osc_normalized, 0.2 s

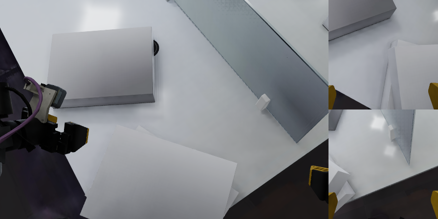R 229 -278 242, 60 41 -69, 36 -91 -22, 93. L 254 302 231, 47 -37 -80, -27 -92 27, 93. Camera 57 0 901, 36 12 -93, 14 -99 -8

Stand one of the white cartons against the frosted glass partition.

[-0.031, 0.097, -0.035, 0.032, 0.028, 0.043, -1.00, -0.008, -0.030, -0.042, -0.046, -0.021, -0.051, -1.00]
